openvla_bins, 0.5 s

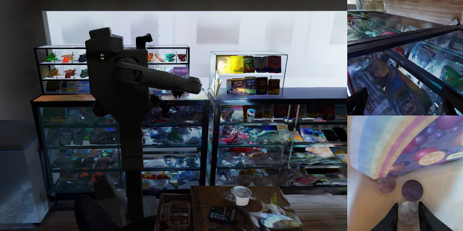R 38 -162 2269, 3 56 83, 98 14 -14, 24. L 0 -17 2203, 75 58 33, -65 74 18, 89. Camera 640, 0 -94 -34

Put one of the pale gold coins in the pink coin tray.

127 110 120 128 127 127 55 128 128 128 128 128 128 252
